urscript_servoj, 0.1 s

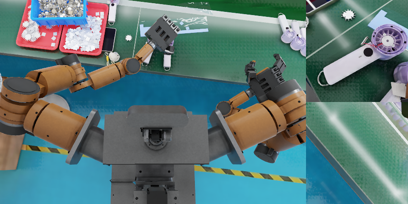R joints 85 -97 57 71 -106 -124 -44, 345 -558 140, 79 -1 -61, -1 100 -3, 91, tips -95 -65 156, -133 -160 151, -109 -180 149, -37 -91 43, -19 -109 35. L joints -129 -101 -49 45 -84 24 -97, 512 -72 77, 17 7 -98, 98 -10 16, 39, tips -93 75 148, -106 126 144, -71 132 147, -37 90 43, -18 109 35. Camera -154 20 1358, 23 -1 -97, 0 -100 1
servoj([1.4791, -1.6879, 0.9874, 1.2331, -1.8508, -2.1707, -0.7745]) # right
rq_move(100) # right
set_thumb([-0.095, -0.065, 0.156]) # right
set_index([-0.133, -0.160, 0.151]) # right
set_middle([-0.109, -0.180, 0.149]) # right
set_ring([-0.037, -0.091, 0.043]) # right
set_little([-0.019, -0.109, 0.035]) # right
servoj([-2.2449, -1.7677, -0.8500, 0.7799, -1.4655, 0.4123, -1.6917]) # left
rq_move(188) # left
set_thumb([-0.093, 0.075, 0.148]) # left
set_index([-0.106, 0.126, 0.144]) # left
set_middle([-0.071, 0.132, 0.147]) # left
set_ring([-0.037, 0.090, 0.043]) # left
set_little([-0.018, 0.109, 0.035]) # left

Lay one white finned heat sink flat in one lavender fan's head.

rq_move(101) # right
set_index([-0.133, -0.159, 0.151]) # right
set_ring([-0.038, -0.091, 0.042]) # right
set_little([-0.019, -0.109, 0.034]) # right
rq_move(160) # left
set_thumb([-0.094, 0.074, 0.149]) # left
set_index([-0.110, 0.132, 0.149]) # left
set_middle([-0.080, 0.144, 0.151]) # left
set_ring([-0.037, 0.091, 0.042]) # left
set_little([-0.019, 0.109, 0.035]) # left
